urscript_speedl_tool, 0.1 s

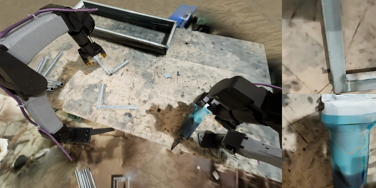R 272 391 59, 4 98 18, 73 10 -67, 92. L -279 442 376, -2 100 6, 83 -2 56, 70. Camera 549, -3 94 33, 100 3 0

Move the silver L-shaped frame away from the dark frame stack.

speedl(in_tool([0.123, 0.008, -0.033, 0.22, 0.11, 0.12]), a=5) # right
rq_move(0) # right
speedl(in_tool([0.002, 0.012, 0.019, 0.02, -0.05, -0.07]), a=5) # left
rq_move(66) # left
